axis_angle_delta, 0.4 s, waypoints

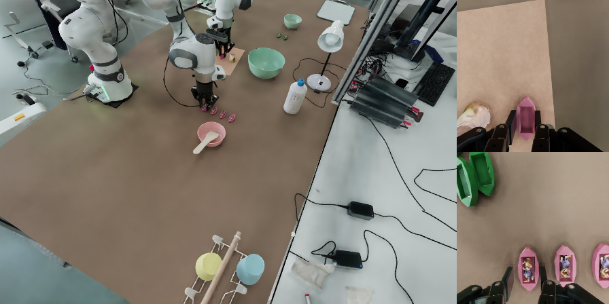R 418 -399 18, -1 0 -100, 100 0 -1, 36. L 298 17 23, 0 0 -100, -100 -2 0, 25. Camera 861 -1142 883, -21 53 -82, 89 45 6

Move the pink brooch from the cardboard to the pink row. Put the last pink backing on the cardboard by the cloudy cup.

right position: 1.1 2.8 4.1; rotation: -0.27 -0.09 -0.96 2.3; gripper: 3.1
left position: 0.0 0.0 0.0; gripper: 3.7
